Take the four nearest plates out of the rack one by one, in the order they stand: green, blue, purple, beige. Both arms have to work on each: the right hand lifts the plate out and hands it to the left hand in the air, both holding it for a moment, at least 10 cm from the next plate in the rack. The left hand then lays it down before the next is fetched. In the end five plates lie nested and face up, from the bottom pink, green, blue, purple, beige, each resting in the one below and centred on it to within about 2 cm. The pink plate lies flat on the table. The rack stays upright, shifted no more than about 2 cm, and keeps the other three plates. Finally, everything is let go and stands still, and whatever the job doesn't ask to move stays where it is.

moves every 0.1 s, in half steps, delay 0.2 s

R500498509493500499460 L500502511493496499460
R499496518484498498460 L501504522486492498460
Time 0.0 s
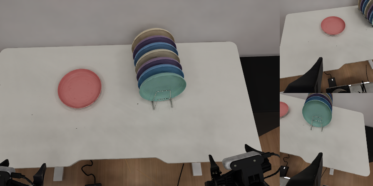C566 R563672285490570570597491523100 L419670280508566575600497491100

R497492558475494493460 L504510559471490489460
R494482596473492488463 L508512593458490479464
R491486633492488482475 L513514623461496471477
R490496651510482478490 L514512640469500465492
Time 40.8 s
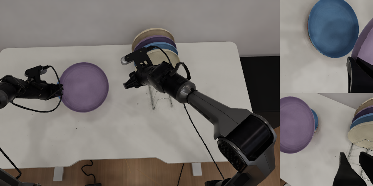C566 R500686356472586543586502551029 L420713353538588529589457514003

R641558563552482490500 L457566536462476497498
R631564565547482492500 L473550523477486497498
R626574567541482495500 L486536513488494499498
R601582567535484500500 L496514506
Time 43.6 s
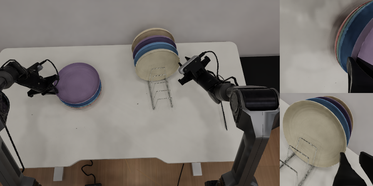C566 R543707384463550578577469556029 L410732361536593509583463542003

L503526497
L504518498
L503514497
L503514497
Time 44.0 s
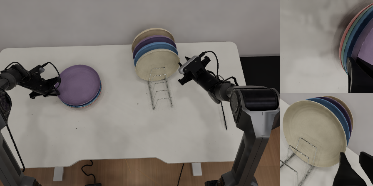C566 R543707384463550578577469556029 L409736361536593510583464542003

L503514497
L505514496
L503512497
L501506497
L501504497
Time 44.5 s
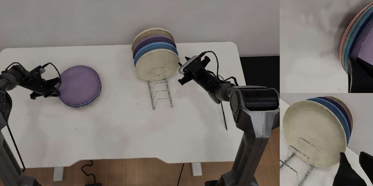C566 R543707384463550578577469556029 L410737361536593509583464542003

hold
hold
hold
hold
hold
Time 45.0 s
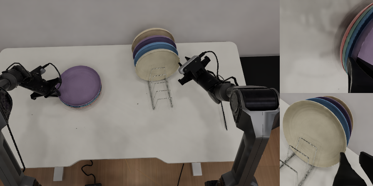C566 R543707384463550578577469556029 L410738361536593509583464543003

L500500500498500501528
L499498498498500501528
L496482495500500500519
L490464493503502501500
L495420474516508502500
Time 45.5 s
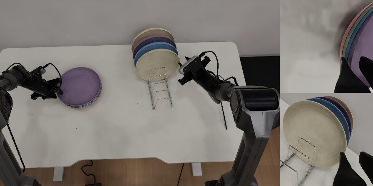C566 R543707384463550578577469556029 L410738361536593509583464543028

L502380455528514503500
L515358441542520506500
L526352436551524506500
R494508516496500500500 L538354433556524508500
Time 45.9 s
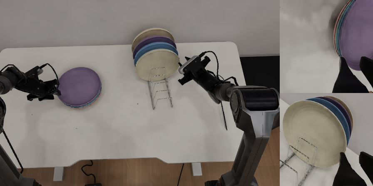C566 R543707384463550578577469556029 L412726355537592514585461535030

R488516532493500499500 L546354432558526507500
R480522550493500499500 L548368440552522508500
R472524560 L547378449546520506500
R476518550 L536410469530514504500
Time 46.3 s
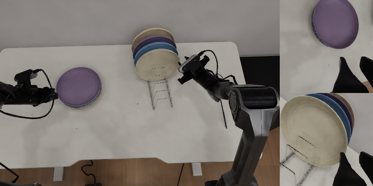C566 R543710387463552577577470557029 L419701343538586535589456511030

R481512537 L527434482519510503500
R490502522 L516464493509504500500
R496496515 L510480493
R498492510 L505490496
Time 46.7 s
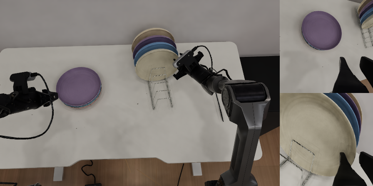C566 R539714393463554576576470558029 L425687339538580547591458496030

R497492508 L500492496
R497492508 L500494496
R499492507 L500494496
R500496504 L501494497
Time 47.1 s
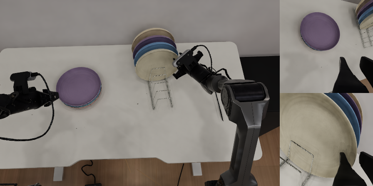C566 R539714394463554576576470558029 L425686339539579547591458496030

hold
hold
hold
hold
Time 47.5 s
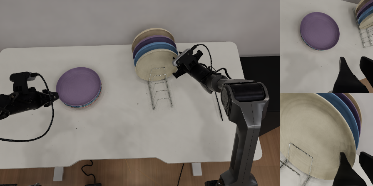C566 R539714395463553576576470558029 L425685338539579547591458496030

hold
R500498500500500500471
R500500500500500500471
R500500500500500500484
R500500500
